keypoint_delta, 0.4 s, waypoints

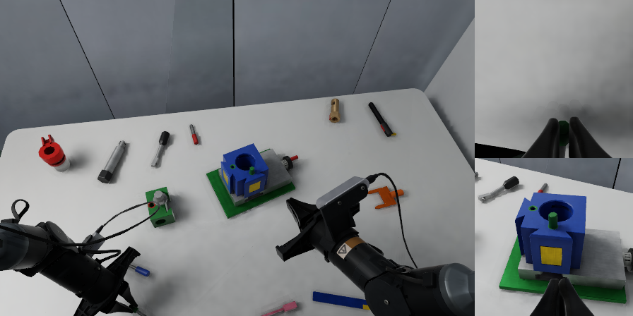R 103 553 262, -48 42 77, 85 -1 53, 0. L -208 679 115, 38 90 -21, 50 -1 86, 9. Camera 710, 0 83 55, 100 0 0

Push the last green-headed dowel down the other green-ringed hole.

R500500500500500500500500500 L501487499500497487509497503
